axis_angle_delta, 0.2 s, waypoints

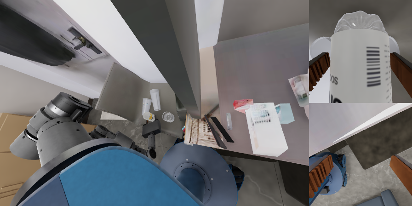R 489 -487 453, 12 0 -99, 0 -100 0, 68. L 240 448 48, 53 70 -48, -79 61 1, 67. Base. Head 42 79. Camera 321 38 790, 4 53 -85, 52 -74 -43

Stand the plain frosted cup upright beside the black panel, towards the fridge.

right position: 0.0 0.0 0.0
left position: -0.4 -0.5 0.4; rotation: -0.24 -0.68 0.70 0.3; gripper: 6.8
base: 0.0 0.0 0.0
head: -0.1 0.1
